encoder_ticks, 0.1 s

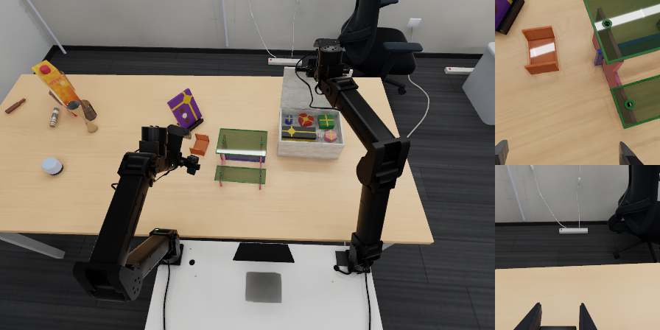R joints 19 116 113 -15 19 5, 603 -181 286, 93 -5 -35, -5 -100 0, 22. L joints -2 53 54 -49 11 13, 262 260 190, 61 -22 -76, -33 -94 0, 70. Camera -189 31 905, 51 3 -86, 4 -100 -2
2261,3372,3335,1877,2269,2107,22,2028,2646,2661,1488,2174,2198,70

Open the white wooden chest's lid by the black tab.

2250,3418,3391,1869,2253,2108,17,2028,2646,2661,1488,2174,2198,70
